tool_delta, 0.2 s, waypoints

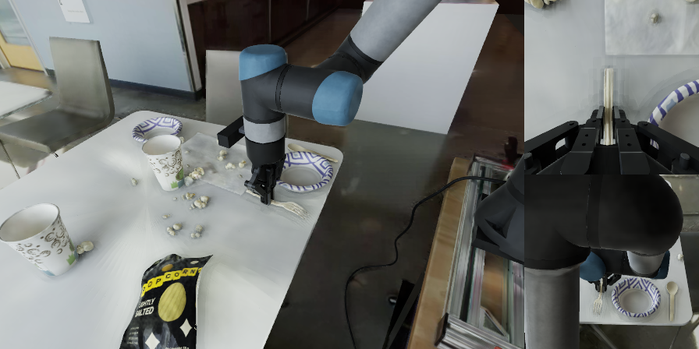R -7 428 476, 0 100 0, 52 0 85, 9. Camera 457, -3 62 79, 100 4 0

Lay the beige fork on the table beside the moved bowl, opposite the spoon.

R501500505500500501491
